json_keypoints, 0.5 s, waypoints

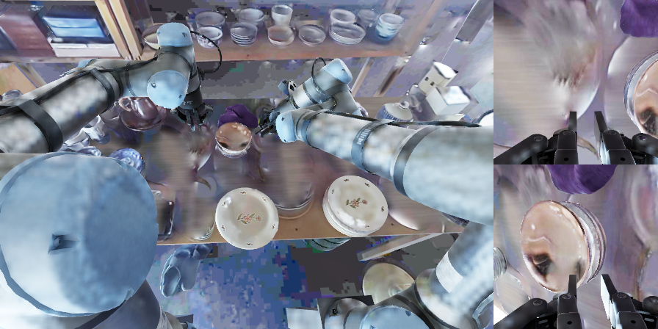R 586 -88 141, 0 63 -78, 0 -78 -63, 24. L 599 134 159, 0 0 -100, 0 -100 0, 17. Camera 75 3 753, 52 -5 -85, -5 -100 3
{"right": {"points": [586.3, -163.5, 233.7, 586.2, -70.6, 154.6, 586.0, -104.9, 126.7]}, "left": {"points": [599.5, 133.6, 279.5, 599.5, 114.9, 159.5, 599.5, 152.3, 159.5]}}

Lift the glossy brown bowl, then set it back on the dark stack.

{"right": {"points": [604.6, -134.9, 193.1, 603.6, -42.2, 114.2, 603.1, -74.3, 87.5]}, "left": {"points": [599.8, 133.8, 280.0, 599.9, 114.6, 160.0, 599.9, 152.8, 160.0]}}
